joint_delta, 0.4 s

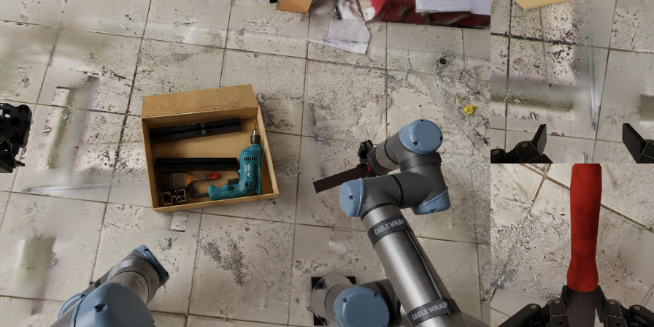R joints -81 -78 -130 -62 90 80, 375 -408 125, 0 0 -100, -95 -31 0, 34. L joints -50 -79 -108 -83 90 130, 400 491 262, 0 0 -100, -100 0 0, 87. Camera 151 2 1069, 25 -6 -97, -1 -100 6

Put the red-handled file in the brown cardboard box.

R512508515477500533466 L500500500500500500501
